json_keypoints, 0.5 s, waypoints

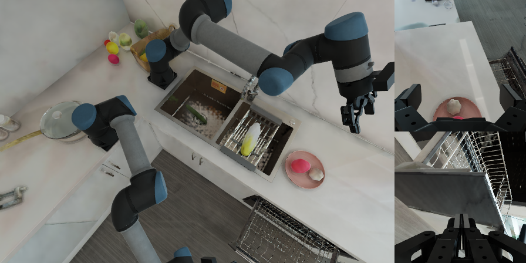R 931 -385 -175, 53 64 -56, 39 40 83, 1. L 914 191 467, 72 -16 -67, -22 -98 0, 85. Camera 648 -296 947, -23 34 -91, 83 56 0
{"right": {"points": [867.3, -461.2, -108.2, 927.3, -389.0, -183.7, 935.5, -380.5, -166.0]}, "left": {"points": [827.6, 210.2, 547.3, 903.0, 139.8, 466.7, 925.6, 242.1, 466.6]}}

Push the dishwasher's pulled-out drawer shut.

{"right": {"points": [864.2, -456.5, -137.8, 925.5, -383.5, -211.4, 932.8, -375.4, -194.6]}, "left": {"points": [827.3, 209.5, 547.3, 902.6, 139.0, 466.7, 925.3, 241.2, 466.6]}}
